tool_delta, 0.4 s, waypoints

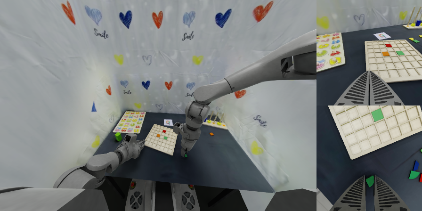R 162 557 306, 0 100 -1, 68 0 73, 21. L -105 556 391, 35 58 74, 90 1 -43, 0. Base. Camera 582, 0 54 84, 100 0 0

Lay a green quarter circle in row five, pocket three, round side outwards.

R511501479499501488497 L500500500500500500500 B500500500
